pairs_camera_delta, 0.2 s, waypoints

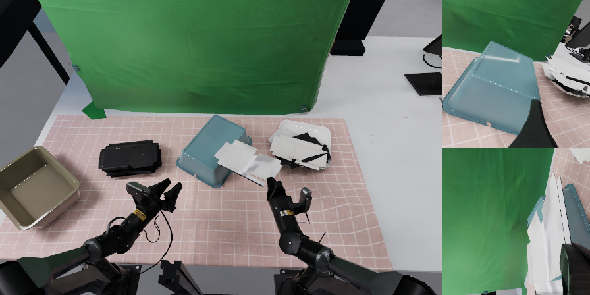R 163 111 826, -14 -65 74, 10 74 67, 0. L -158 121 820, 56 -60 57, 79 18 -59, 49. Camera 941, 0 -56 -83

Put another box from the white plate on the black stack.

R: position x=-27 y=+5 z=-13 rotation rx=-3.4 ry=-4.8 rz=-1.7 grip=-1 | L: position x=+66 y=-1 z=-4 rotation rx=-17.7 ry=+19.8 rz=-16.0 grip=+1
